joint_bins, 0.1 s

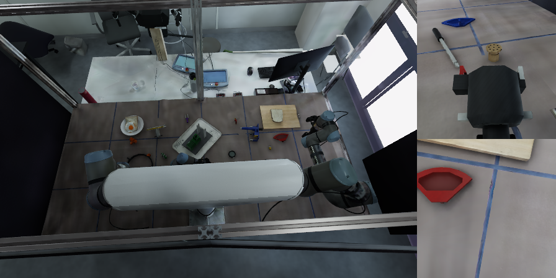R joints 87 -97 97 -91 134 -9, 434 -820 193, -6 -2 -100, 17 -99 1, 87. L joints -18 -128 -75 -162 -117 8, 256 -74 74, -19 -74 -65, -97 24 0, 29. Camera -192 -6 1651, 42 -3 -91, -7 -100 0

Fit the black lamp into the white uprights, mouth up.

128 128 128 128 128 128 255 128 128 128 128 128 128 0
